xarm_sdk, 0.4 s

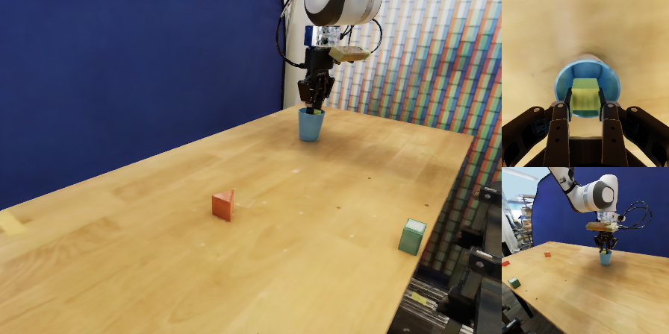R 646 -214 85, -1 1 -100, -13 -99 -1, 31. Camera 243 590 323, 55 -72 -43, -78 -62 3
arm.set_servo_cartesian([645.8, -214.0, 85.5, -179.6, 0.9, -7.5])
arm.set_gripper_position(298)

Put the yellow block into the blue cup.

arm.set_servo_cartesian([653.9, -218.3, 66.8, -180.1, -0.1, -7.6])
arm.set_gripper_position(4)
